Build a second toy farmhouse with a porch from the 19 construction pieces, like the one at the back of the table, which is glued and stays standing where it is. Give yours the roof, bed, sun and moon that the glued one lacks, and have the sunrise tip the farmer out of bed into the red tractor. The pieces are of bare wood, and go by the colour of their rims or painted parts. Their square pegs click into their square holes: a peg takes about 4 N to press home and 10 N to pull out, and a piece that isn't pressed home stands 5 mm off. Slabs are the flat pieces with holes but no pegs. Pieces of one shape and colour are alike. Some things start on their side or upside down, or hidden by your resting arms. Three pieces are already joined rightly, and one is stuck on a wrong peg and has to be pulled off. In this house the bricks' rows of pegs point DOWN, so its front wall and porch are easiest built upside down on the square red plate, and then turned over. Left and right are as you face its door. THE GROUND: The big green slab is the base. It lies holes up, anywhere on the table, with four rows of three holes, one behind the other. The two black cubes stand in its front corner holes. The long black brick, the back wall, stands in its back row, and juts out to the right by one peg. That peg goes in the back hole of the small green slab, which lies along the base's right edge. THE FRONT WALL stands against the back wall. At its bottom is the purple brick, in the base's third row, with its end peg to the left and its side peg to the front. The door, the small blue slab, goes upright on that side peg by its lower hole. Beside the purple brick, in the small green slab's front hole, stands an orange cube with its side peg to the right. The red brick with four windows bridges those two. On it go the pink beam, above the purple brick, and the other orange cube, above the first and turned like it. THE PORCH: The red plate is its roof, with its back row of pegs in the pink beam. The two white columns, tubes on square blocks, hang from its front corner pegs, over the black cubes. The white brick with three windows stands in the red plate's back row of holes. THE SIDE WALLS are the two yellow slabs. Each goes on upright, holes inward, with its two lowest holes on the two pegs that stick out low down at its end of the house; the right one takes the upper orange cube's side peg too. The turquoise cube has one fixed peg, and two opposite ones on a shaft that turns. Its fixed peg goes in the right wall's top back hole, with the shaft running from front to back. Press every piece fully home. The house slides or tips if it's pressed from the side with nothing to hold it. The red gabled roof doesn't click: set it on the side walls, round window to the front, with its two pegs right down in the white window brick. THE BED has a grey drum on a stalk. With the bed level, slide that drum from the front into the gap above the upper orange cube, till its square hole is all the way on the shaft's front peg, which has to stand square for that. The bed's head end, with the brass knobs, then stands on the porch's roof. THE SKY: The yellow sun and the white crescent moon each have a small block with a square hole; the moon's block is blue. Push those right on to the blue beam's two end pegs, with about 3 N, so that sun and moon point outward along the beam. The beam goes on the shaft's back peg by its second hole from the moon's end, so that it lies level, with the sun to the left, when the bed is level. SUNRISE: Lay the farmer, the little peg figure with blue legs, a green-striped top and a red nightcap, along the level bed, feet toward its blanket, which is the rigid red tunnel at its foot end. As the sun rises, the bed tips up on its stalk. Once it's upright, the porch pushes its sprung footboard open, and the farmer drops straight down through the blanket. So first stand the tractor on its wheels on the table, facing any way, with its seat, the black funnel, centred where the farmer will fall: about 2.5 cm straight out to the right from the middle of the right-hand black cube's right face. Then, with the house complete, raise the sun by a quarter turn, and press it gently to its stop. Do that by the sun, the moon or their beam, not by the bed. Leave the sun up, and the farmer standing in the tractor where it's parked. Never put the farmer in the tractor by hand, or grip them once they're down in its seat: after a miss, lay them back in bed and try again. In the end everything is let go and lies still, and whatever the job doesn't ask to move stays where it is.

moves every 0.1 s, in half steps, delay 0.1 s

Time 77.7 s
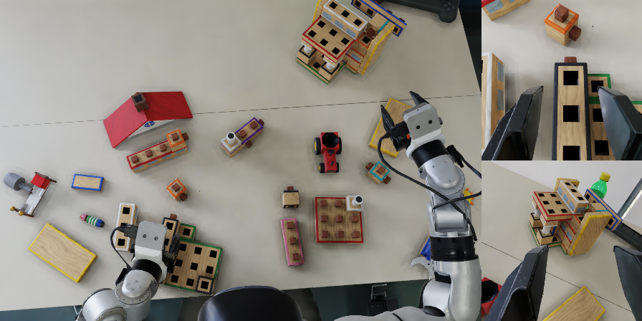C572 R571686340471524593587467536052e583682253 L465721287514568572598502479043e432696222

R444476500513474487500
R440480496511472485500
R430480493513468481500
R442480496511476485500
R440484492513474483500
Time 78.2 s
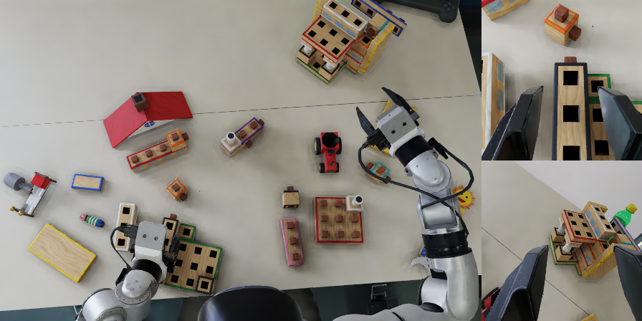C572 R559683339456522587575455549052e583681255 L465721287514568572598502479043e432696222

R433488485511470481500
R419488480514462477500
R416492476514460475500
R420498474514462473500
R420502470514462473500
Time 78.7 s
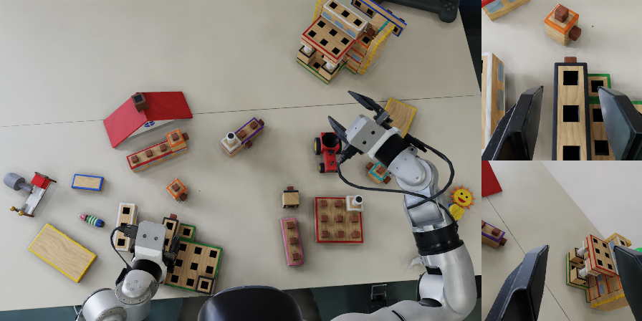C572 R542683335438526574549440562052e582681257 L465721287514568572598502479043e432696222

R424506468512462473500
R428508465512462473500
R435512463512462471500
R437516463512462471500
R441520462510462471500
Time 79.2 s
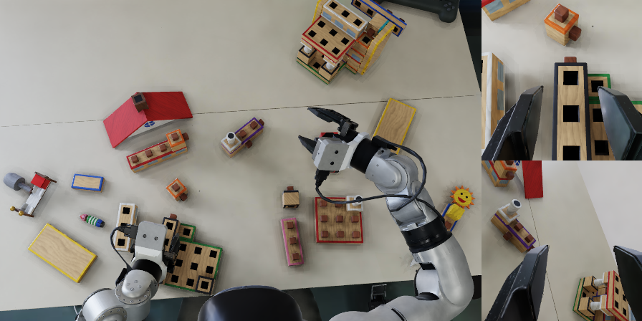C572 R529686328427535559520429567052e581680260 L465721287514568572598502479043e432696222

R445522462510464471500
R453526460510464469500
R455528461510466469500
R461532463510466467500
R465534463510466467500
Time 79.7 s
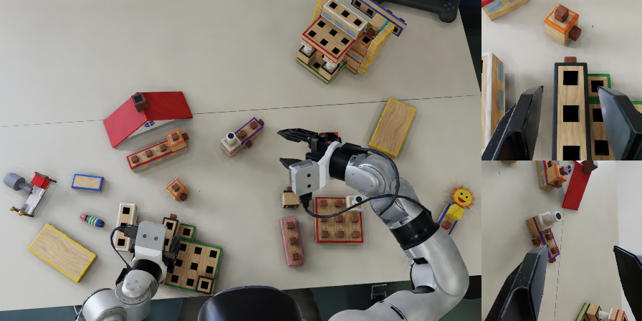C572 R519693319424550541485425564052e579680263 L465721287514568572598502479043e432696222

R473534464510466467500
R477536464509468465500
R482536467511468465500
R486536469511470465500
R492538471511470465500
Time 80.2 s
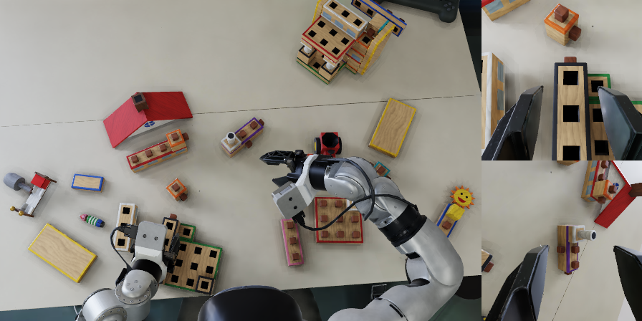C572 R515703310433570525448431551052e577679266 L465721287514568572598502479043e432696222

R494536473511470465500
R502536476511472463500
R506536478511472463500
R509534483513472463500
R513534485513472461500
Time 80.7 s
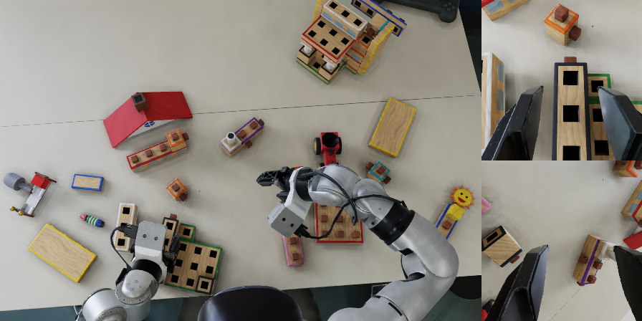C572 R516711305448584518424445535052e575678268 L465721287514568572598502479043e432696222

R517530489513474461500
R521528491513474461500
R525528494513476461500
R526526496513476461500
R514514501510484475500
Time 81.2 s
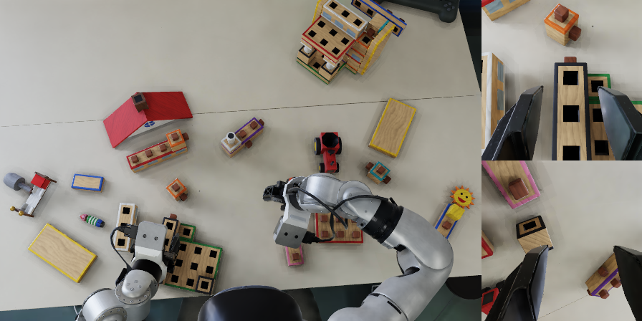C572 R521719302472595516406469516052e573678271 L465721287514568572598502479043e432696222

R514510505510486477500
R516508507512486477500
R518508505512484477500
R510504505509490485500
R506500506507492486500
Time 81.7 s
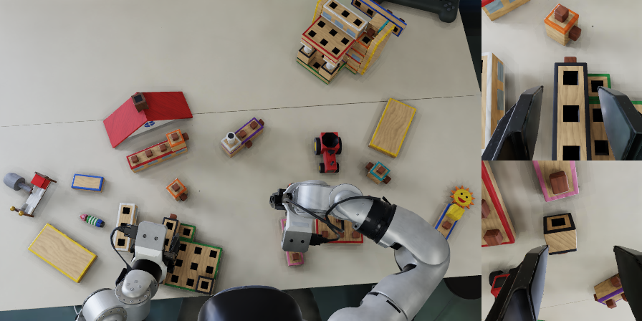C572 R526723301489597520401488504052e572677272 L465721287514568572598502479043e432696222

R505498508507492486500e493480512
R507500509509490485500e493478512
R514504507507490484500
R512506507507492484500
R507498509507494490500
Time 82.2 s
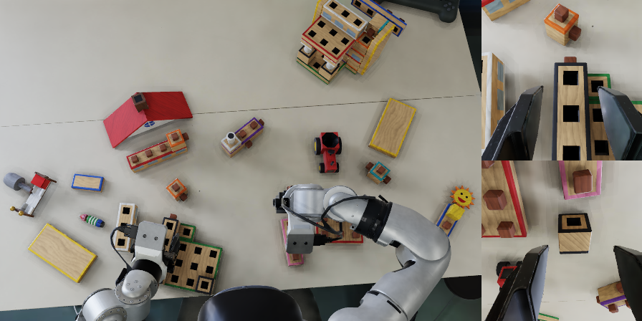C572 R529724301498597523400498497052e572675273 L465721287514568572598502479043e432696222

R501494510506496496500
R495494508
R495494508
R495494508
R495494508
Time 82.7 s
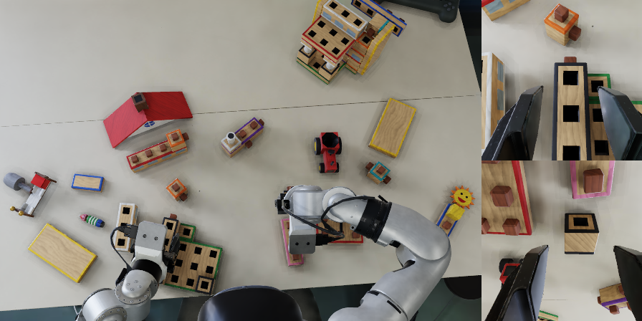C572 R530724301499597524400500496052e572675273 L465721287514568572598502479043e432696222

R495494508
R498496504
hold
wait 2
R497516510502502498500
R495530516
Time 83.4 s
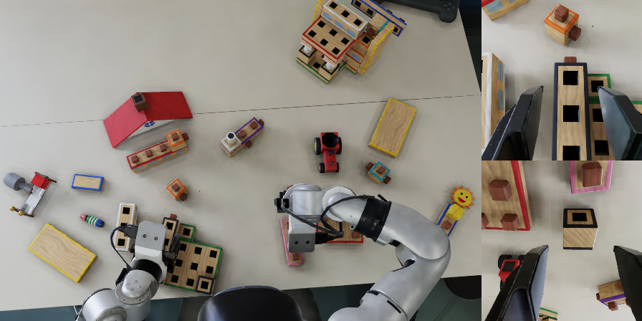C572 R529724302499597525400501496052e571675274 L465721287514568572598502479043e432696222

R501530516
R505532510
R506530506
R502526502
R504522502
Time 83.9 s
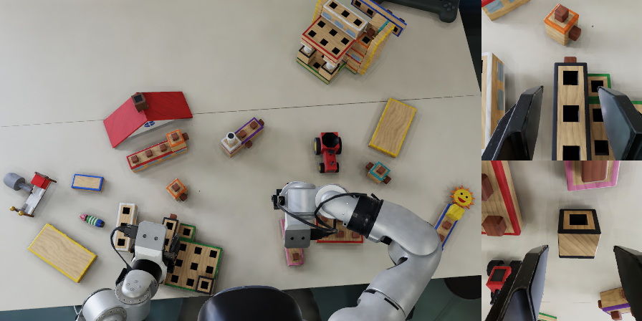C572 R529730305500596527400501497052e569678275 L465721287514568572598502479043e432696222

R502520502
R502522502
R502520500
R504520500
R504520500
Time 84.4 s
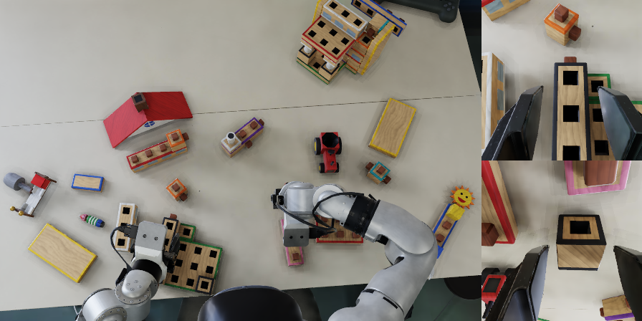C572 R529733306500596527400501497052e568679275 L465721287514568572598502479043e432696222

R502516500
R502510498498502500466
R502506496498502500466
R502504496498502500479
R502504496500502500488
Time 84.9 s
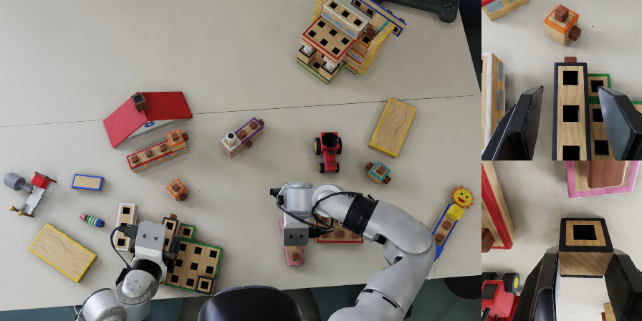C572 R529734307501596527400502497031e568680275 L465721287514568572598502479043e432696222

R502504496500500500488
R500504496498500500488
R502504496
R502504496
R500504498
R500504498
R500504496
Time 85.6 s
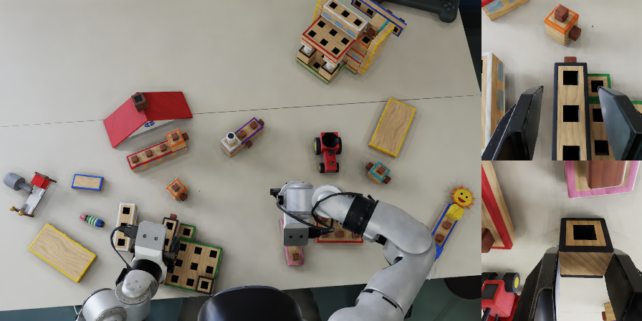C572 R529734307501596527400501497031e568680275 L465721287514568572598502479043e432696222

R502504496
R500504496
R502504498
R502504496
R502504496
R502504496
R502504498
R502504498
R500482496 L484486521
R500460496 L469472542
R496454498 L465470546
R487454511497508512490 L457472543
R483466515491516519490 L447472544
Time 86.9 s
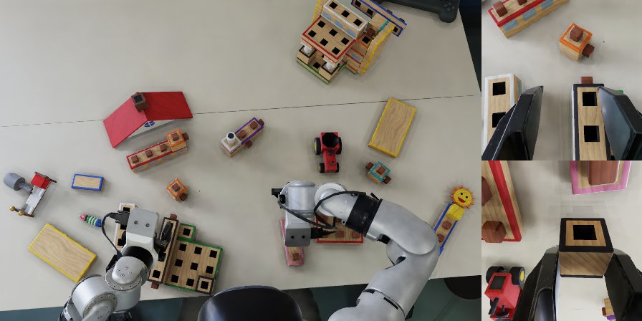C572 R529730306501597524400501497031e569678275 L461717293515568572597503477043e429692227

R487472517491518519490 L447474542
R483472519490520521490 L439472536500498500500
R479470516488520523490 L428470531
R479472516488518521490 L432472527
R473472512488518523490 L436472497504494502500
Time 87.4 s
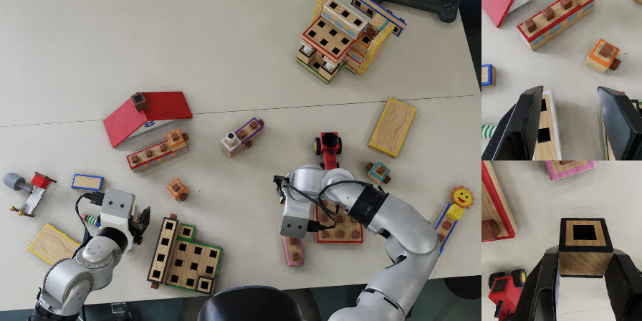C572 R527727308491599514402489514031e568677276 L449713300516570570597501476043e426686228

R469472510486522525490 L438474465504494502500
R473474510490518521490 L450474466504496502500
R469474508488520523490 L472466494510500503500
R467472506486524525490 L487474507510500503500
R460472501482528531490 L492486505506498502500
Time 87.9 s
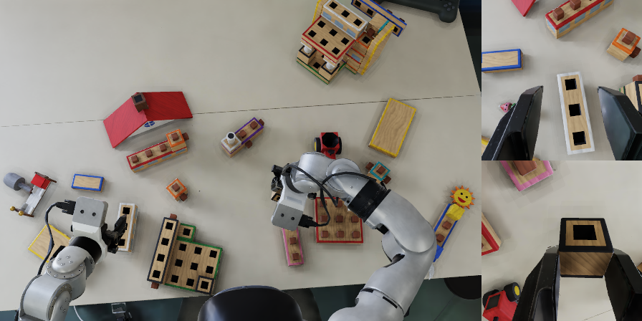C572 R522724308477597505408477530031e567677276 L442710294516570570597500478043e426684223

R460474497480530531490 L492490505
R458476493480530531490e500498500 L494492504
R454474493480530533490e502500498 L494492504
R455478487480528533490 L496494504
R455480485480528531490 L496498502
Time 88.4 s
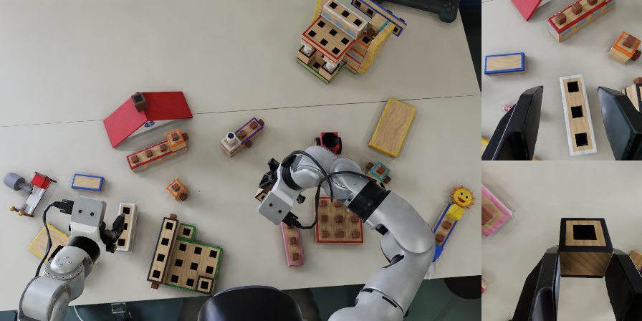C572 R514722306458590496423466555031e567678276 L441709295515569571598501478043e426684222

R453480483480528531490
R451480482482528533490
R451480478482528533490
R452480476482528533490
R454482475480528531490
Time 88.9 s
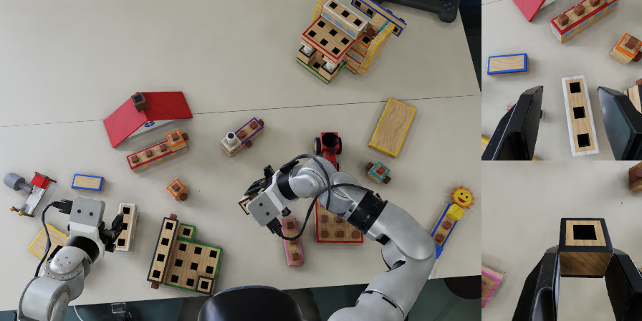C572 R507721301440580493443463573031e569682273 L441709295514569571598502479043e426684222

R454484475480528531490
R454486473482528531490
R456486471482528531490
R460488469482528531490
R460490469482528531490
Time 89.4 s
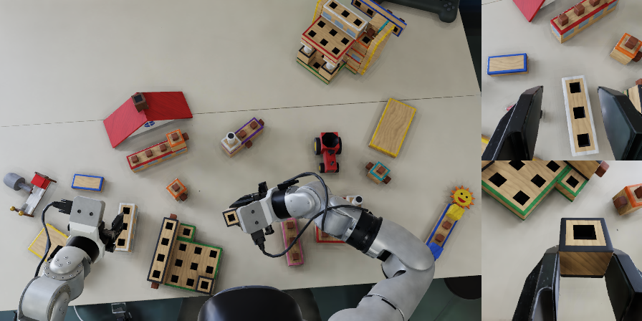C572 R498722293424564496469468590031e570689268 L441709295514569571598502479043e426684222

R462490467482528531490
R464492467482526531490
R468494466482526531490
R468496466484526531490
R478492478490516521490
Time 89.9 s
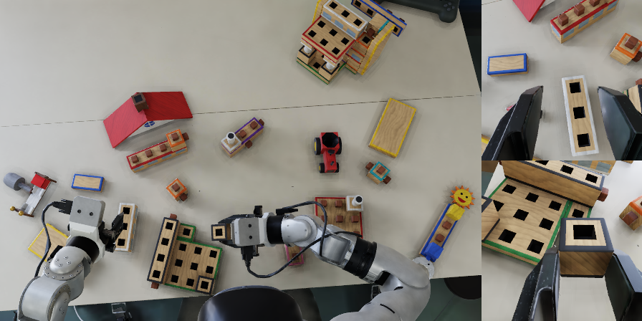C572 R492724286412547506496481598031e571697260 L441709295514569571598502479043e426684222

R481492481493514520490
R484494479491514519490
R482496471488514521490
R485492481495508514490
R487492481497504512490
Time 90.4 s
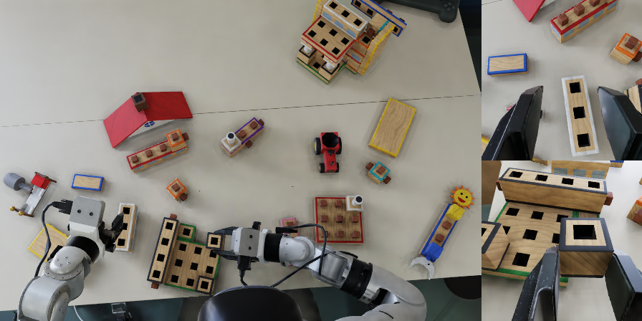C572 R489726282408537515512490599031e570703253 L441709295514569571598502479043e426684222

R487494481495504512490
R488496477493506514490
R490498479495508514490e492518467
R490498479495508514490e493516465
R491494483497506512490
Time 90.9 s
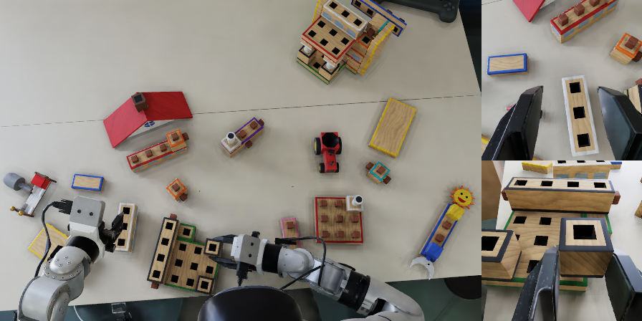C572 R488727278407531519519497598031e570705248 L441709295514569571598502479043e426684222

R494490494501502508490
R494490494
R492490493
R493490491
R493490491
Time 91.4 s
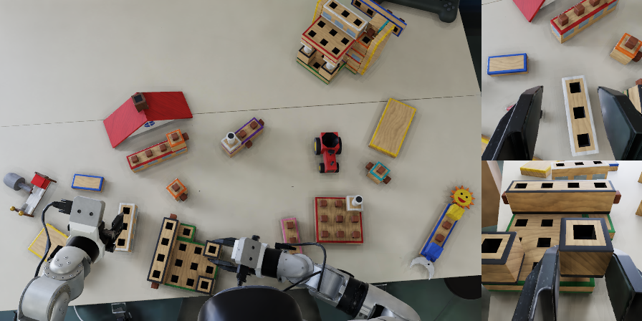C572 R487727278407529521522498598031e569706245 L441709295514569571598502479043e426684222

R495490492
R495490492
R494494494
R496498496
hold
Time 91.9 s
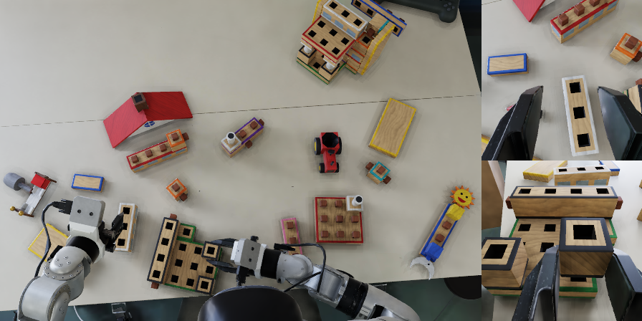C572 R487726277406527521521498598031e569706245 L441709295514569571598502479043e426684222

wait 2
R502500500498500500490
R506502498496500498490
R506504500
R504508502
R502508502
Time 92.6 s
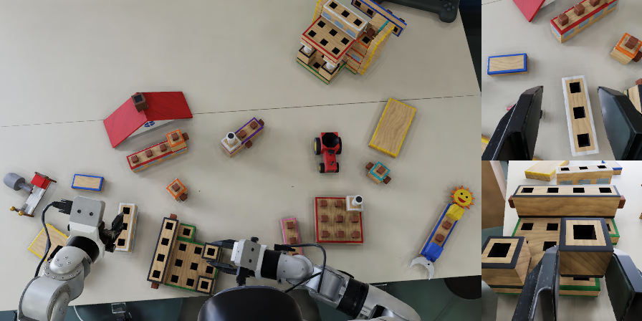C572 R487726277406528520521499598031e569706245 L441709295514569571598502479043e426684222

R502510504
R502506502
R502504502
hold
hold
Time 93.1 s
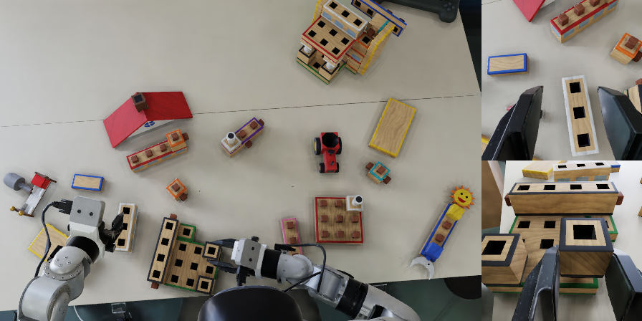C572 R487727277406528521522500598031e569706245 L441709295514569571598502479043e426684222

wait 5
R500504500502498500490
R502506498
R500506498
R498504498
R500506498
R498506498
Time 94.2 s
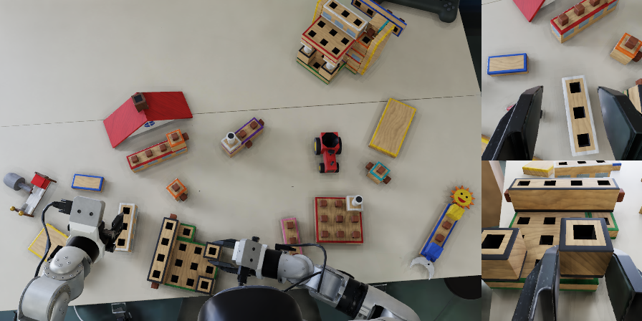C572 R487728277406528520521499598031e569706245 L441709295514569571598502479043e426684222

R500506496
R500506494
R498504498
R496504504
R500502506
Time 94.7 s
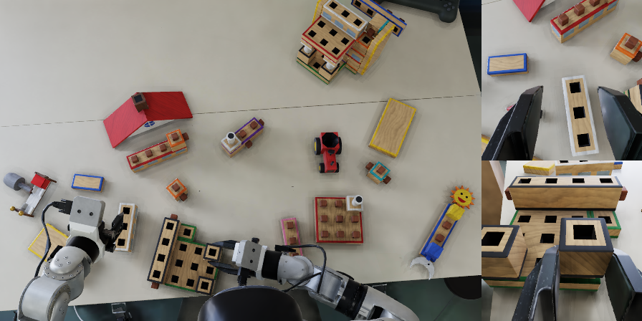C572 R487729277406528520521499598031e569707244 L441709295514569571598502479043e426684222

R505500508
R508500503
R510500497
R502502498
R496504502
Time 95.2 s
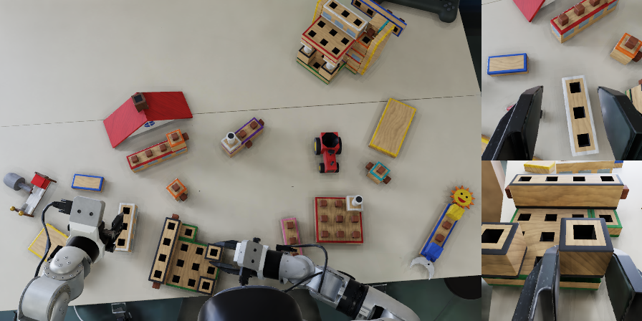C572 R488729277406528520520499598031e569707244 L441709295514569571598502479043e426684222

R496512502
R500520500498500496490
R504524500496500494490
R506530498495500490490
R508534499495502490490
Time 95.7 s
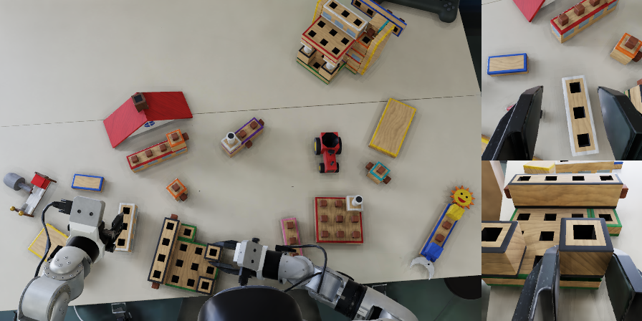C572 R488730277406527520520499598031e569707244 L441709295514569571598502479043e426684222

R510536499495502488490
R510538497495502488490
R512540495493502485490
R512538495493502485490
R512538497493502485490
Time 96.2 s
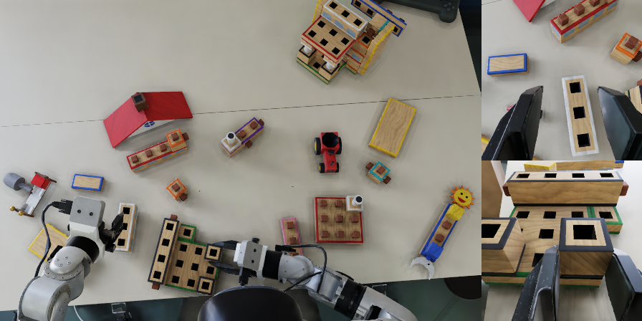C572 R488731277405526520520499598031e568707244 L441709295514569571598502479043e426684222

R504516498497502492490
R496496502500500500490
hold
R498502500
R498504500
R500506500
R500506500
R500506500
R500506500
R500506500
R500506500
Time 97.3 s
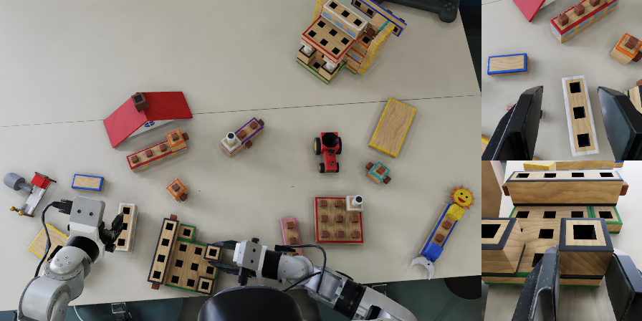C572 R487731277406527520520499598031e568707244 L441709295514569571598502479043e426683222

R500504500
R500504500
R502504500
R502504498
R502478500 L467474488
R502450500 L436450475500502502500
R502430506514494495490 L437450481507512515507
R499418512531490494490 L460458497516522525507
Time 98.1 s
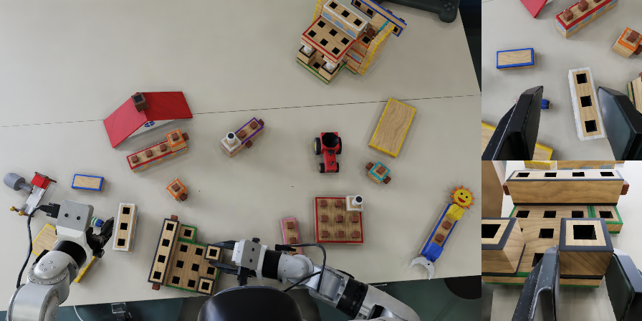C572 R488729276407532519519499598031e569706246 L436706291516570570597501476045e426681219

R495408520542486495490 L484472505520532530505
R495412520543486493490 L492476505520534532500
R498418524543486491490 L498476506520536532500
R500420524543486491490 L500478506520536534500
R500422526543486491490 L502480506520536534500
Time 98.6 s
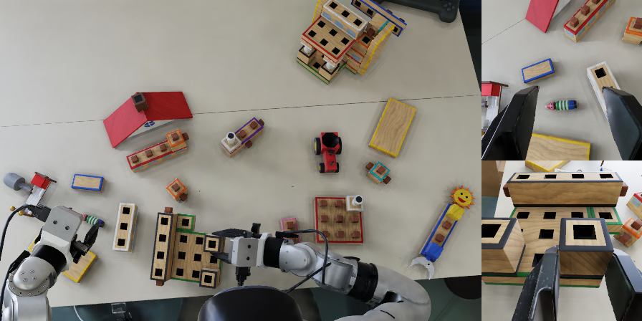C572 R489715281410539518506470595031e572699256 L431701291519565574586525456051e427677214

R500424528543484491490 L502482504518536531500
R502428532545484491490 L502484504516536529500
R503432536545484491490 L502490502514534529500
R501434538545486491490 L502492502516534529500
R501434540545486489490 L504492500516534529500
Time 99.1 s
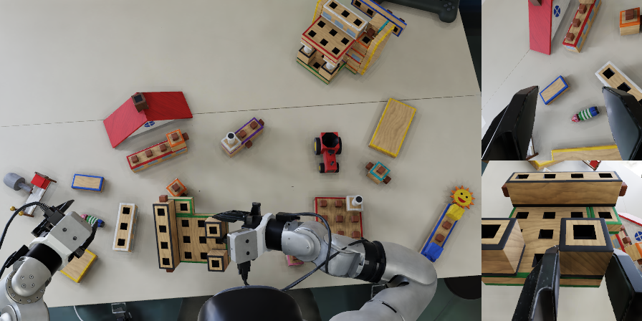C572 R490704288413545520490445583031e572690265 L433697292526560576563548440051e427677212

R503436540547486489490 L506492502514534529500
R505440542547484489490 L506492502514534529500
R503444542547484489490 L508492505514534529500
R503446540547484489490 L510492503516536531500
R503452538545484487490 L514492505514536531500
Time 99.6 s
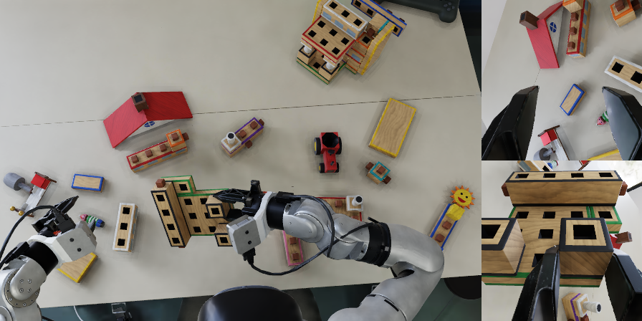C572 R492696295416549524476428565031e572683270 L434695293532558575538565434051e427678213

R503454538547484487490 L514492505514536529500
R503458538547484487490 L516492505514536529500
R503462538547484485490 L516494503514534527500
R503466536547484485490 L518494505514534529500
R503466534547482485490 L518494505514534529500
